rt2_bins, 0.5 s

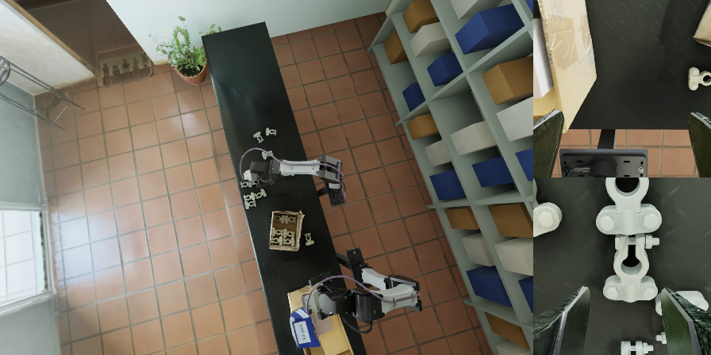R 359 -367 62, 33 -1 -94, -4 -100 0, 49. L 277 175 329, 52 1 -85, -1 -100 -1, 87. Camera 411 -145 1331, -4 -17 -98, -97 25 0

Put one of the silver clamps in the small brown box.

0 127 125 97 127 128 126 112 128 128 128 128 128 128 0
